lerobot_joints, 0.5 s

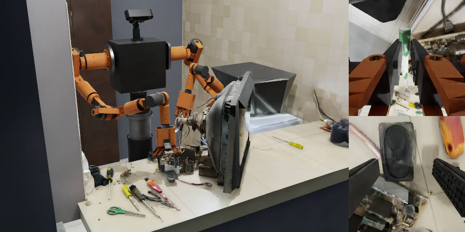R joints 161 -100 -110 -45 14 108 39, 587 -108 70, 11 0 -99, -29 -96 -3, 65. L joints 32 86 -39 -106 118 -113 -21, 322 99 135, 5 -28 -96, 86 49 -10, 10. Camera 1911 -775 860, -83 44 -34, 47 88 0
{"right_j1.pos": 161.1, "right_j2.pos": -100.3, "right_j3.pos": -110.0, "right_j4.pos": -44.7, "right_j5.pos": 14.3, "right_j6.pos": 108.5, "right_j7.pos": 39.2, "right_grip.pos": 89, "left_j1.pos": 31.8, "left_j2.pos": 86.3, "left_j3.pos": -39.4, "left_j4.pos": -106.1, "left_j5.pos": 118.5, "left_j6.pos": -113.0, "left_j7.pos": -21.0, "left_grip.pos": 14}

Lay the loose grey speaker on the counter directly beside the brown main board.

{"right_j1.pos": 162.5, "right_j2.pos": -101.1, "right_j3.pos": -110.9, "right_j4.pos": -37.7, "right_j5.pos": 15.0, "right_j6.pos": 102.4, "right_j7.pos": 36.4, "right_grip.pos": 97, "left_j1.pos": 40.3, "left_j2.pos": 68.7, "left_j3.pos": -57.7, "left_j4.pos": -117.1, "left_j5.pos": 105.9, "left_j6.pos": -119.5, "left_j7.pos": -13.8, "left_grip.pos": 0}
